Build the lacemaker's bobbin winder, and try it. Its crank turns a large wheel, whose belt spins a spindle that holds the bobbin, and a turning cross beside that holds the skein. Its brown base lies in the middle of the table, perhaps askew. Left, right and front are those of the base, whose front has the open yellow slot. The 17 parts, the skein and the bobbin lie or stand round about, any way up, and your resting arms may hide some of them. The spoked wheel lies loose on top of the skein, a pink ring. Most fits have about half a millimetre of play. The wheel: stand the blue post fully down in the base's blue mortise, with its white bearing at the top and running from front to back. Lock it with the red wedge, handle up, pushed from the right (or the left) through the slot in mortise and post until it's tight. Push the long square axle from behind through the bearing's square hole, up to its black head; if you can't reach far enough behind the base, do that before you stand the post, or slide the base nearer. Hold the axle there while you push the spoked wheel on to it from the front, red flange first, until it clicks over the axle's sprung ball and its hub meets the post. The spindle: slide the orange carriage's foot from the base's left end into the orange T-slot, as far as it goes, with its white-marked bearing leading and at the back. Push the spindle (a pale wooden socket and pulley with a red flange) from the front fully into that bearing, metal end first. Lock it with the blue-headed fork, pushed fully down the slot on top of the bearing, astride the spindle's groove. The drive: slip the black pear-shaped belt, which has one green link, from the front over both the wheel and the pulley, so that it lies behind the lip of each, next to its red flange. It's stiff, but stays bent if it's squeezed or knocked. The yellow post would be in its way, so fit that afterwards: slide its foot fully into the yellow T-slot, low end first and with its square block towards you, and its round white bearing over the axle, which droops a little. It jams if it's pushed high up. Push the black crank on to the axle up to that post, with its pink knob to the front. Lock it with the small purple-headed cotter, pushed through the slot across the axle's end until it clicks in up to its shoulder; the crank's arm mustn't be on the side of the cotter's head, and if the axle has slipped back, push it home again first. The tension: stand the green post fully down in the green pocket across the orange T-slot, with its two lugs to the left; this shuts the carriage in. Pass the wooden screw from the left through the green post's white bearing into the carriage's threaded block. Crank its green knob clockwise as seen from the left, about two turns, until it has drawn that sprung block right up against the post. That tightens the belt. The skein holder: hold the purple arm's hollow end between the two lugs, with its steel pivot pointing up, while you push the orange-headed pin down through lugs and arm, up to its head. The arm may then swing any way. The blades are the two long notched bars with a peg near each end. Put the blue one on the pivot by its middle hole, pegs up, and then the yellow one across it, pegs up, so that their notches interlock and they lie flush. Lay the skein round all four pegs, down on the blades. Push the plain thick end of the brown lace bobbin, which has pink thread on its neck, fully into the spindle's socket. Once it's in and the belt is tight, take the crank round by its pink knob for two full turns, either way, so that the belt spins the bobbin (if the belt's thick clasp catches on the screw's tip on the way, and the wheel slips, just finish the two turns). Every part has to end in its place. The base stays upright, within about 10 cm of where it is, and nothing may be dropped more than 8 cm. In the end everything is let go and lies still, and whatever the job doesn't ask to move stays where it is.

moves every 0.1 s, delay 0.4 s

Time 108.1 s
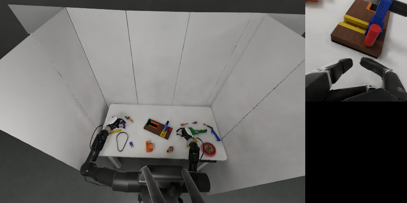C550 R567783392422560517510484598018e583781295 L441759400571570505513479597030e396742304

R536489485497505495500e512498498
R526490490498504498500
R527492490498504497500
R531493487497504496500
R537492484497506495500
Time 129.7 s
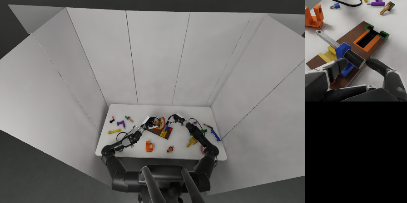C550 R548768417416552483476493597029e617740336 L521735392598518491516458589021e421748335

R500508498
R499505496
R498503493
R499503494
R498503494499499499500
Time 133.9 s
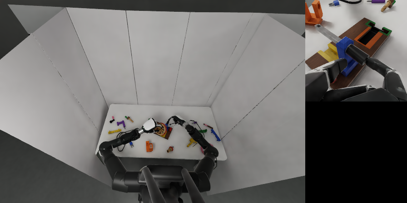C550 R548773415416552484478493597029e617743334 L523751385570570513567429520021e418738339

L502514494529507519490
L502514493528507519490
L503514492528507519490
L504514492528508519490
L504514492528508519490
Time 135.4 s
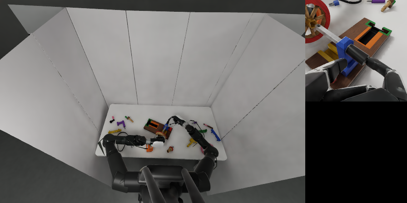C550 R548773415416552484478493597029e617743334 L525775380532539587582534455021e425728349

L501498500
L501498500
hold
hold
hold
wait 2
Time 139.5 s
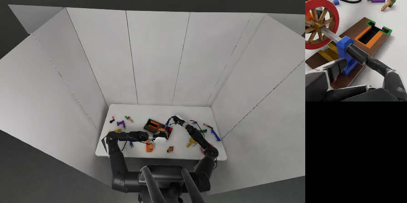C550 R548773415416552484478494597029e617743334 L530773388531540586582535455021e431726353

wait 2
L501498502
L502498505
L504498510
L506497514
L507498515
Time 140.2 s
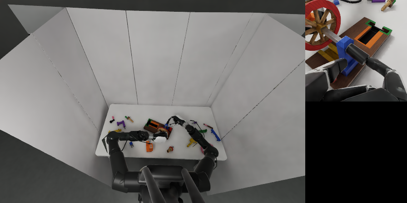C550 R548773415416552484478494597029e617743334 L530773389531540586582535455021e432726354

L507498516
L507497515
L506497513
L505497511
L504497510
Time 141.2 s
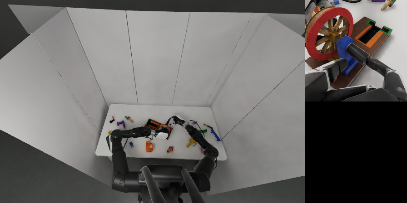C550 R548773415416552484478494597029e617743334 L535773398531540586582535454021e438725356

L501496506
L501496504
L501496503
L500496503
L500496503
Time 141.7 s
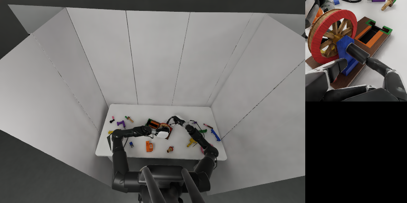C550 R548773415416552484478494597029e617743334 L536773400531540586582535454021e440725357

L500496503
L501496503
L501496503
L500496503
L500496503
L500497502
L500497502
L500497502
L500497502
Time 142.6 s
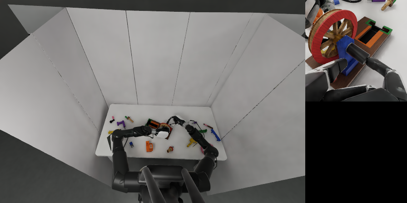C550 R548773415416552484478494597029e617743334 L536773401531540586582534454021e440725357

L500497502
L500497502
L500498502
L500498502
L500498502
L500498502
L500498501
L500498501
L500498501
L500498501
L500498501
L500498501
L500498501
R496501496499498501500 L500496504502499501490
R494503494 L500495507503499502490
R493503493 L499495507502499499490
R493503493498497501500 L499494508500499496490
R493503493498497500500 L499494507501498498490
R493502493499497500500 L499494507502498500490
R493502492 L499494507
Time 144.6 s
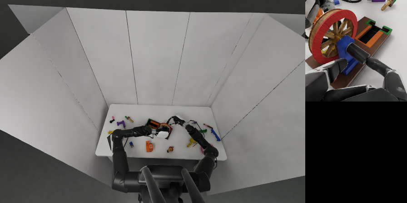C550 R548773415416552484478494597029e617743334 L536773401531540586582534455021e440725357

R493503492 L499494507
R493503493 L499494507
R493502493 L499494507
R493502493 L499494507
R493502492 L499494507
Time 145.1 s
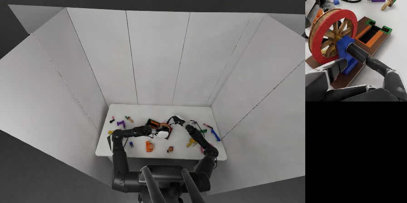C550 R548773415416552484478494597029e617743334 L536773401531540586583533455021e440725357

R493503492 L499494507
R493502493 L499494507
R493503493 L499494507
R493503492 L499494507
R493502492 L499494507
R493503493 L499494507
R493503493 L499494507
R495502495499498500500 L499496505
R497502497499499500500 L500497503501499500490
R497502497 L500497503
R499502498 L500498502500500500518
R500501500500500500500 L500498502500500500518
R501501502 L500498502500500500513
R502501503 L500499501500500500505
R502501505 L500499501500500500505
R503501506 L500499501500500500505
R502500505
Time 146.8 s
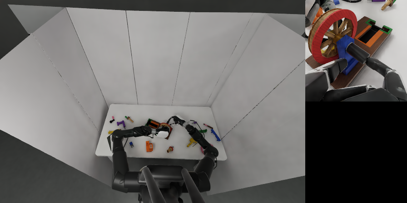C550 R548774415416552484478494597029e617743334 L536773401531540586583533455026e440725357

R503499505
R503499505
R503499505
R503499505
R503498505
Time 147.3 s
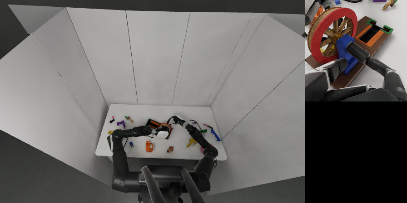C550 R548774415416552482476495597029e617743335 L536772401531540586583533455028e440725357

R503498504
R502498504
R502498504
R502498503
R502498503
R502499502
R502499502
R502499501
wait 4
R501495500
R502491500
R504481499501500500500
R506471499502501500500
R523464497505502499500
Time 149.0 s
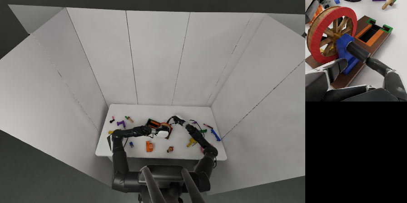C550 R548774416416552483477495597029e617742335 L536772401531540586583533455029e440725357

R538462496508504499500
R558462495510507498500
R568465492511508498500
R573466491512508497500
R573466490512508497500
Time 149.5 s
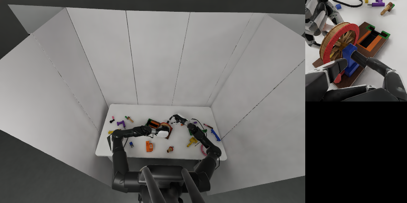C550 R552763414416553485478492597029e622738332 L536772401531540586583532455029e440725357

R569469491511509498500
R566471492510509498500
R548481493506506498500
R533488496504504498500
R517495498
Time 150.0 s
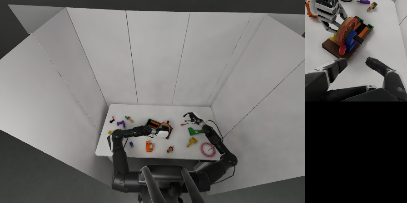C550 R583745410418556507489473596029e639728317 L536772401531540586583533455029e440725357

R506499499
R502500499
hold
hold
L499501496
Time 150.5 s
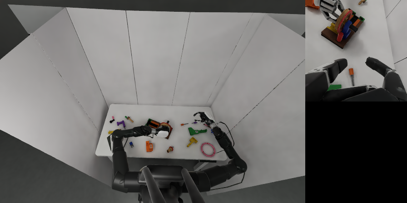C550 R600738407421558518495465593029e645722307 L536772401531540586583533455029e440725357

L498501494500500501500
L496499484
L494498474
L488496467494499501500
L480504461487497503500
L473507455478495503519
L468508453472492502519
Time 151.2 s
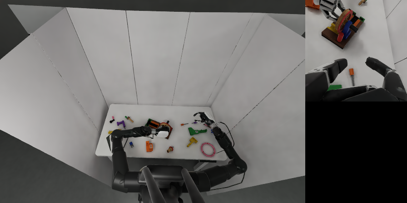C550 R599738407420558518495465593029e645722307 L536768400530537588585532458030e438724356

L462510454470489502511
L460515454468488501505e469482484
L460522454467488500500e470485482
L459525456468488500500
L459533456467487500500
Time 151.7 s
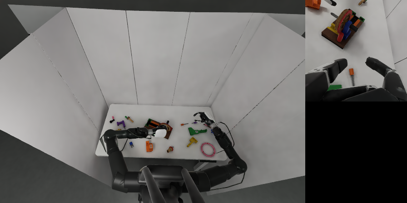C550 R600738407420558518495465593029e645722307 L525758391516558580594516470045e426718353

L460538456467487499500
L464548457469489499500
L467554459472491499500
L479554463479496500500
L489552468485500500500
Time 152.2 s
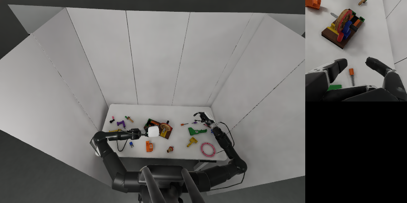C550 R600738407420558518495465593029e645722307 L507760380502590544600500496045e413712345

L497542470489503500500
L500534472491505501500
L504525472493506500500
L505520473493507500500
L505518472493507500500
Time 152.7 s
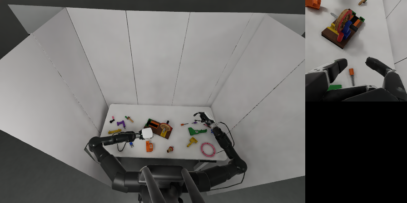C550 R600738407420558518495465593029e645722307 L495774375498598519599499514046e406717338

L505517473493506500500
L505517472493506500500
L505517473493507500500
L504513480495505500500
L502507489497502500500
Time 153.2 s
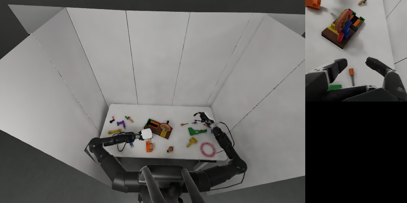C550 R600738407420558518495465593029e645722307 L494777375498598518599500515046e406719337

L501503493
L501502496
L500501498
hold
hold
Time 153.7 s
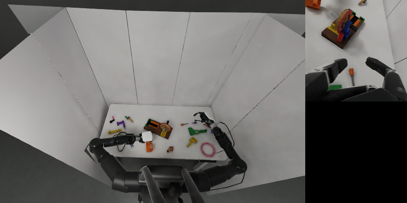C550 R600738407420558518495465593029e645722307 L495781369498599513599501510046e407720337

hold
L500503500
L500506500
L500508500
L500508500
L500508500
L500507500
L500507501
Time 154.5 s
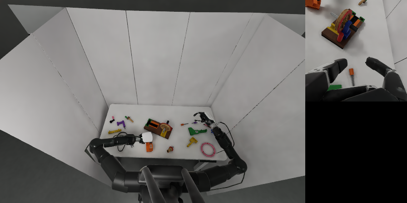C550 R600738407420558518495465593029e645722307 L495782368498599512600501510046e407721337

L500506501
L500504501
L500502501
hold
hold
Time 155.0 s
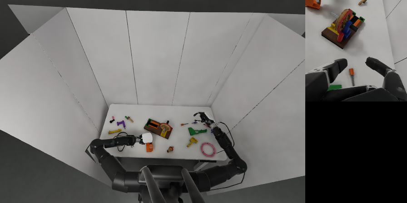C550 R600738407420558518495465593029e645722307 L495785367498599512600501510046e407723337

L500501502501501500492
L500502502501500500492
L500502502500500500486
L500502501500500500489
L500501501500500500467
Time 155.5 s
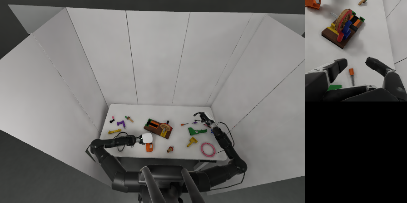C550 R600738407420558518495465593029e645722307 L495786368498599512600501509046e407724337

L500500500500500500470
L500500501500500500475
L500500501500500500475
L500500500500500500475
hold
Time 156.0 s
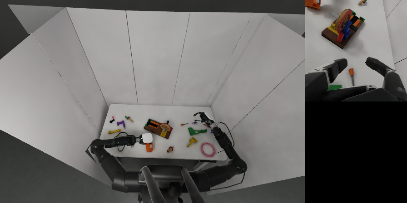C550 R600738407420558518495465593029e645722307 L495787368498599512600501509029e408724337

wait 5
L500495501
L500491502
L499483503501499500490
L500475503
L497467508504498495490
L493463514506496492490
L482463522509490486490
L474464529511485481490
L465468533512481478490
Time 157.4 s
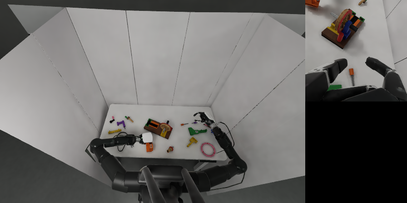C550 R600738407420558518495465593029e645722307 L495782367499599511600500510029e406721336

L461471533512480477490
L460472534512480476490
L461473533512480476490
L466476530510482477490e497526477
L471479527509484479490e502530483
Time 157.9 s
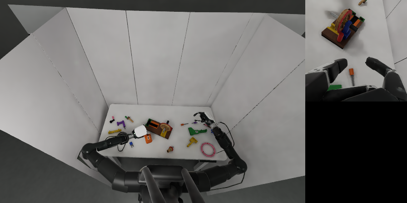C550 R600738407420558518495465593029e645722307 L489763380526592529591467525029e398720326

L480486519507488485490
L488493511504492490490
L495496504502497494490
L498496502501499497490
L499497501
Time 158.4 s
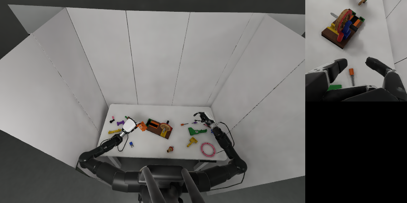C550 R600738407420558518495465593029e645722307 L473749396545571555561431538029e394728315

L499496501
L499496501
L499496501
L500497501
hold
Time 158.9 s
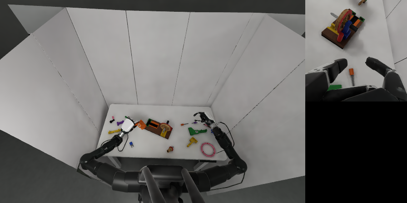C550 R600738407420558518495465593029e645722307 L472749398547567558555427540029e395731314

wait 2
L500501504498497501490
L500503507495494503490
L499509512490489505490
L500510517487486505490
L501510518487486505490e518529509
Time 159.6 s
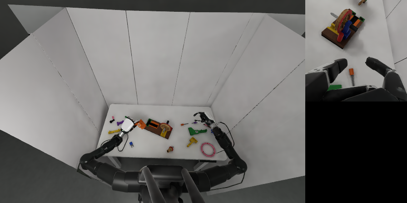C550 R600738407420558518495465593029e645722307 L471748399547566558554426541029e395732314

L503508517489488505490e529551503
L503510517488487501490
L503521515485486500490
L504523522483486502490e548539524
L504523529481485502490
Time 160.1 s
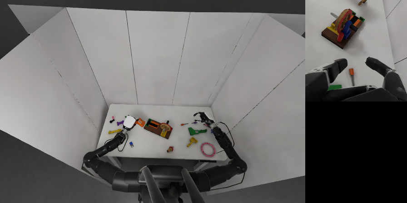C550 R600738407420558518495465593029e645722307 L469753407525581553551443564029e400736318

L508529535479488504490
L509531541478491507490e548493550
L508530542482500509490e544490544
L512531539486507508490
L513525527491508506490
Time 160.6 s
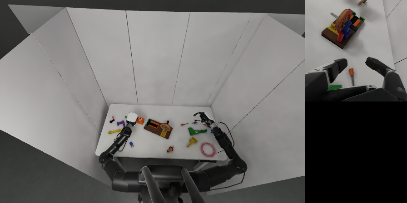C550 R600738407420558518495465593029e645722307 L466766417506595530535470589029e419753327

L514517516495507505490
L513508507498505503490
L511504501
L506500500
L502499500
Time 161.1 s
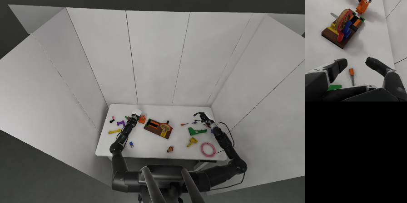C550 R600738407420558518495465593029e645722307 L470783432492600506540498592029e435750342

Le504503500
Le504503500
hold
L501501499
hold
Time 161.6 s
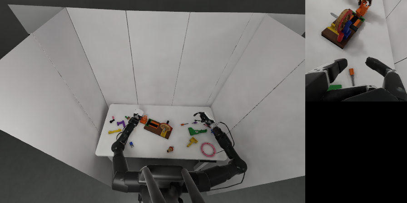C550 R600738407420558518495465593029e645722307 L473785433491599505543500590029e438749344

hold
hold
hold
hold
L502500499500499500490
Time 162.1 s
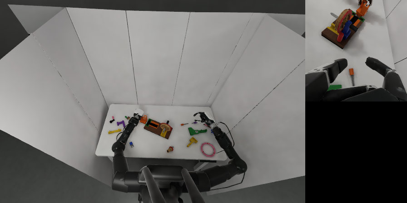C550 R600738407420558518495465593029e645722307 L473784433491599505544500590029e438749344

L503500498
L505500497
L505500497
L505501498
L505502498
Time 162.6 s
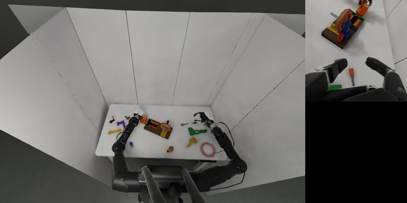C550 R600738407420558518495465593029e645722307 L474784433490599505543500590029e439750344

L507502498499501500490e508505499
L508501498e509506499
L508501498
L506502498
L506502498
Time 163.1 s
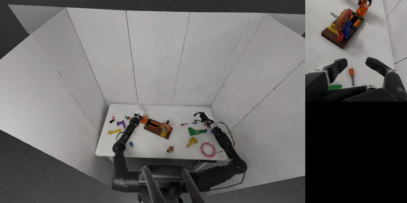C550 R600738407420558518495465593029e645722307 L475784432490599505542500591029e439751344

L506502498
L506502498
L506501498
L505501499
L505501499
L505501499
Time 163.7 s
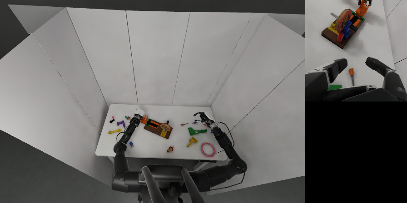C550 R600738407420558518495465593029e645722307 L475784432489599505542500591029e441752343

L505501499
L505501499
L504501499
L504501499
L504501499
L505501499
L504501499
L504501499
L504501499
L501499500
L497498502500500500490
L494498503
L492498503
L490498503
L489498503
L488497503
L491498502
L493499500
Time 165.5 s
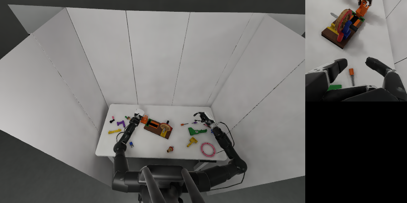C550 R600738407420558518495465593029e645722307 L475784432490599504543500590029e441751344

L493499500
L493498501
L493498502
L494498502
L493498502
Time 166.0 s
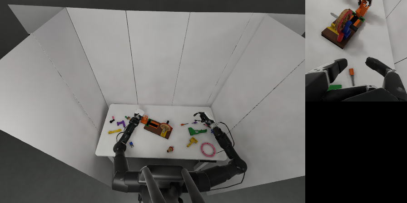C550 R600738407420558518495465593029e645722307 L475784432490599504543501590029e441751343

L494498502
L494498502
L494499501
L495499501
L497500501
L498500501
L498500500
L498500500
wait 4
L499500500500499499490
hold
L501499499
L503499499
L505499498
L507500498
L507501498500500499490
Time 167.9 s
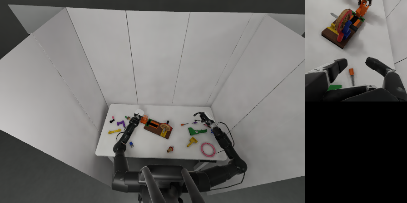C550 R600738407420558518495465593029e645722307 L474784432490599504543500590029e440751343

L507501499
L507501499
L507501499
L506500499
L505500499
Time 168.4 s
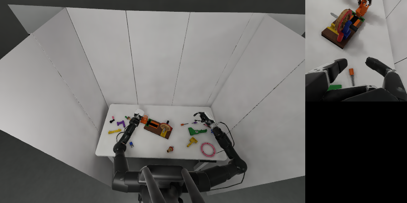C550 R600738407420558518495465593029e645722307 L475784432490599505541500591029e441752343

L505500499
L505500499
L504500499
L504500499
L504500499
